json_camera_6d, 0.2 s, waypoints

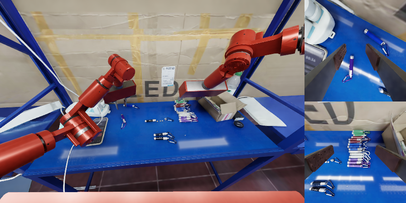R 191 -14 547, -6 27 96, 100 -5 8, 94. L -187 27 626, -17 59 79, 85 -32 41, 43. Base. Head 0 38. Camera 462, 0 -79 -62
{"right": {"position": [0.191, -0.014, 0.547], "rotation": [-0.067, -0.961, 0.268, 0.996, -0.047, 0.078], "gripper": 0.094}, "left": {"position": [-0.187, 0.027, 0.626], "rotation": [-0.495, -0.745, 0.448, 0.853, -0.318, 0.414], "gripper": 0.043}, "base": [0.000, 0.000, 0.000], "head": [0.000, 0.663]}

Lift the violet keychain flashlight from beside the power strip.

{"right": {"position": [0.191, -0.014, 0.547], "rotation": [-0.066, -0.962, 0.266, 0.996, -0.046, 0.079], "gripper": 0.094}, "left": {"position": [-0.185, 0.028, 0.621], "rotation": [-0.491, -0.744, 0.452, 0.855, -0.315, 0.411], "gripper": 0.042}, "base": [0.000, 0.000, 0.001], "head": [0.000, 0.662]}
